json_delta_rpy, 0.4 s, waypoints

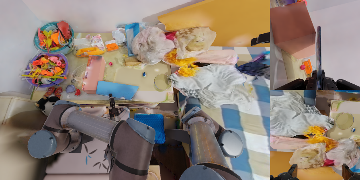R 375 -470 626, 51 0 -86, -3 100 -3, 87. L 317 208 85, 96 24 12, -4 -32 95, 10. Camera 73 16 942, 32 -1 -95, 0 -100 1

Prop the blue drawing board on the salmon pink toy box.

{"left": {"position": {"x": 55.8, "y": 62.5, "z": 29.2}, "rotation": {"roll": 4.1, "pitch": 0.9, "yaw": -1.0}, "grip": 0.00}}
